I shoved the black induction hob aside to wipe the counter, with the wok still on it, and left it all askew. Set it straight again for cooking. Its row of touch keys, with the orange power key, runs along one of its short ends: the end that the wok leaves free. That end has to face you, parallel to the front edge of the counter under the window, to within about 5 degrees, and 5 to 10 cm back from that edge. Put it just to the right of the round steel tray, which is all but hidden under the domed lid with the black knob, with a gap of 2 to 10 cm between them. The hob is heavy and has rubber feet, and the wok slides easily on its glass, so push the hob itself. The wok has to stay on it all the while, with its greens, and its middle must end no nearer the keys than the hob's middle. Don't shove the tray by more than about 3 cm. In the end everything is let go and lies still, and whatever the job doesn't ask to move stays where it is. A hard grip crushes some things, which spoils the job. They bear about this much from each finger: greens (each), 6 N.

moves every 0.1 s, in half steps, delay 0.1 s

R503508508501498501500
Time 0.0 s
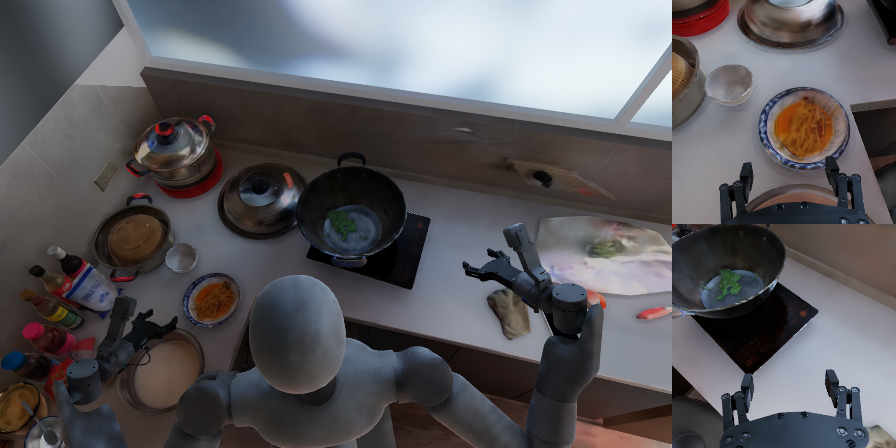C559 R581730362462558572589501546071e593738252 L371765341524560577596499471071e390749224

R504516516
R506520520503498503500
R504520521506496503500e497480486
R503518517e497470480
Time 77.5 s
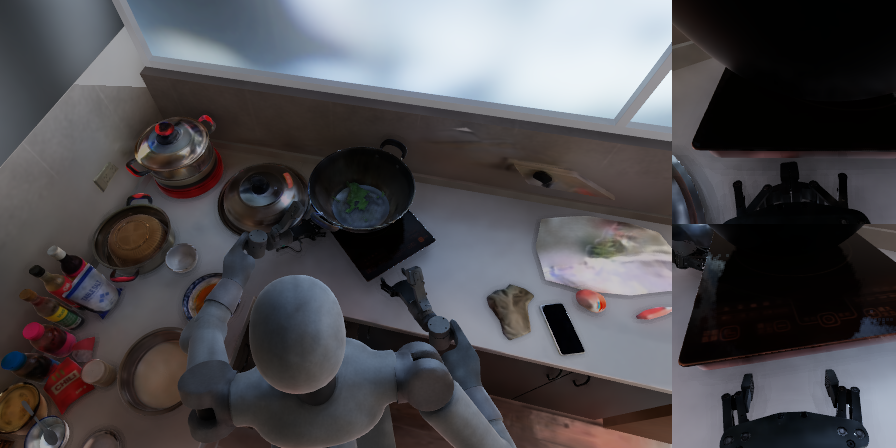C559 R536804386462538585591500541071e581760253 L479806437579536550556492418000e403765331

L504492501
L503494500
L503496500
L503496500
L503496500
L503496500
L503496500
L503496500
L503496500
L503496500
L503496500
L504496501
L506496503
L506496506499500499500
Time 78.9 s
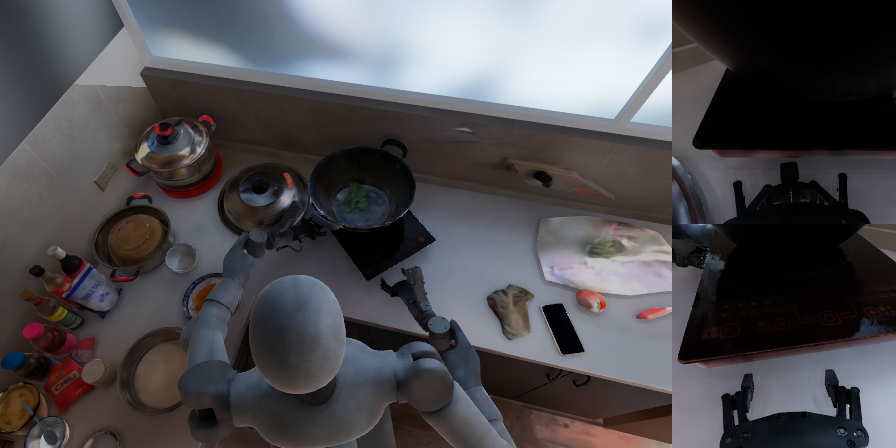C559 R536804386462538585591500541071e581760253 L479806437579536550556492418000e403765331

L507494507
L508490511
L510488513500500497500
L511488514499500496500
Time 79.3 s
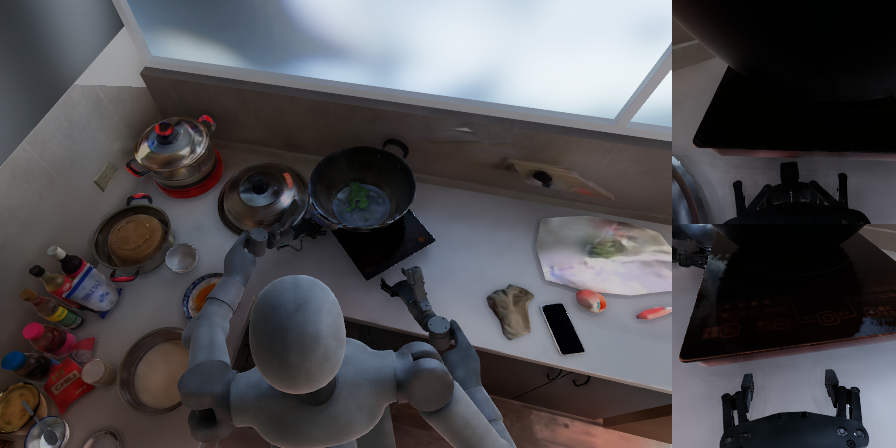C559 R536804386462538585591500541071e581760253 L479806439579536550557491418000e405764332

L513488513
L513488513
L513486513500500497500
L514486511
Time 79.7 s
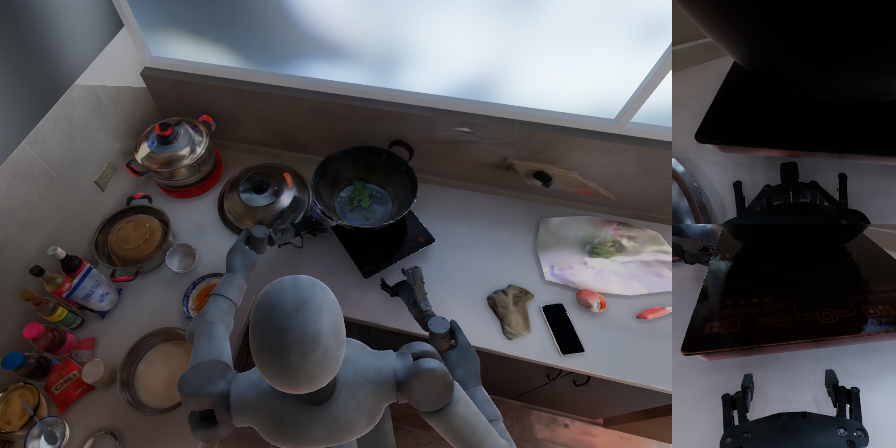C559 R536804386462538585591500541071e581760253 L480806441578536550557489419000e408763334

L514490511
L516492510499500496500
L516490510
L517490508
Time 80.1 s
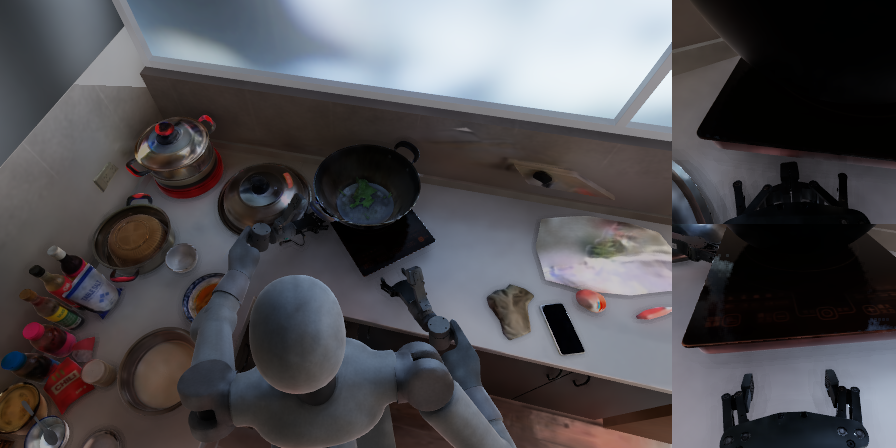C559 R536804386462538585591500541071e581760253 L481806444578536551558488420000e410761336

L517488508
L516490504
L514492503499502496500
L516494501
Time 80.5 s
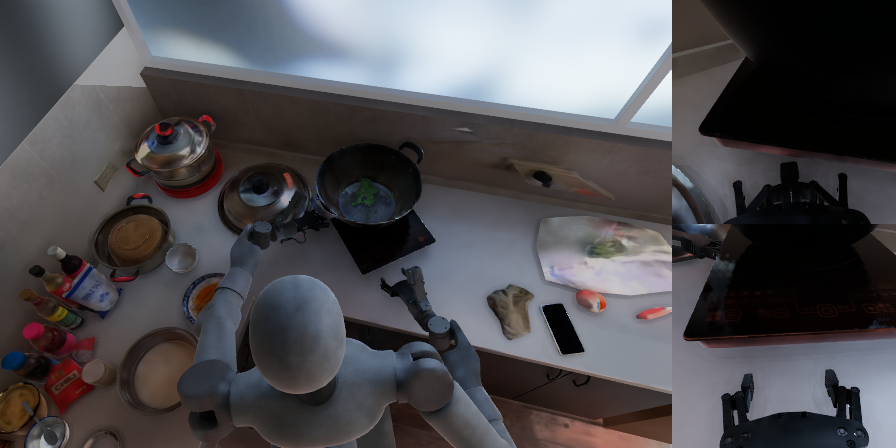C559 R536804386462538585591500541071e581760253 L481805446578536551559487420000e413760338

L517492503
L517492503
L517492503
L516492501
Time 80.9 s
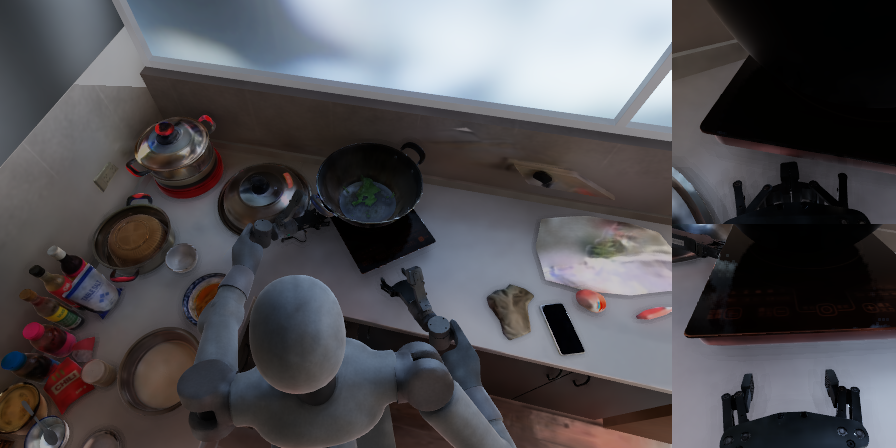C559 R536804386462538585591500541071e581760253 L482805447578536551559486420000e415758339

L517492500499502499500
L517492503
L518490504
L520488506
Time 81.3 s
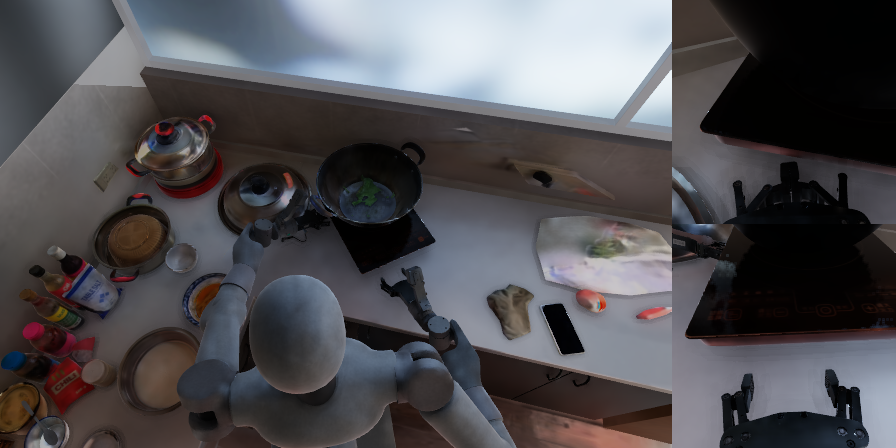C559 R536804386462538585591500541071e581760253 L482806447578537551559485420000e417758340

L500500500500500500500
L500500500
L503500494
L496502484
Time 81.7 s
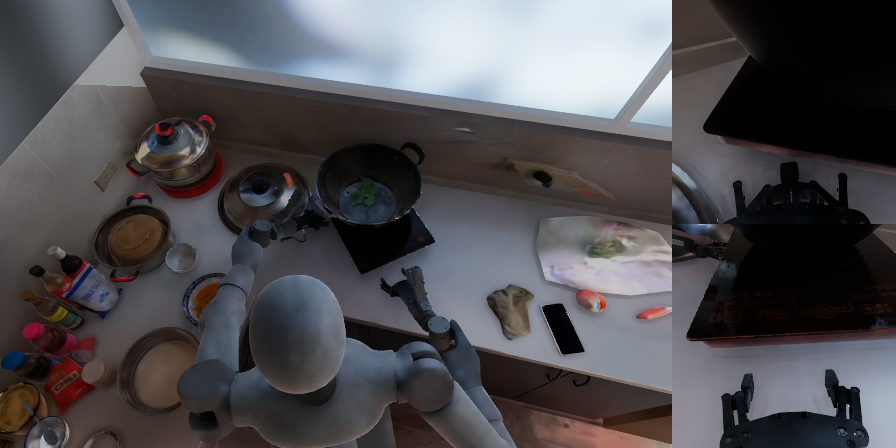C559 R536804386462538585591500541071e581760253 L481806447578536551559485420000e415758340

L491502477
L489512472
L483520460494502503500
L479532459493502504500
